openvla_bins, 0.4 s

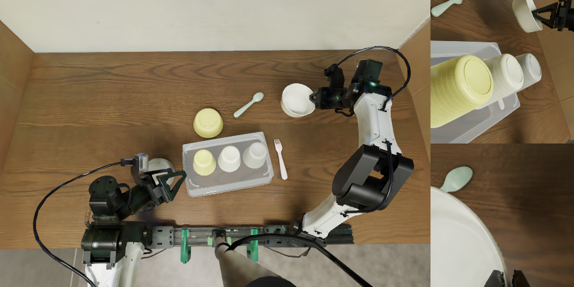R 334 -157 841, -36 -19 91, 93 -7 36, 6. L -108 82 667, 74 -47 49, 55 -1 -84, 83. Camera 910, 0 -32 -95

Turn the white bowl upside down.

97 140 112 124 119 122 0 153 121 110 149 126 135 231
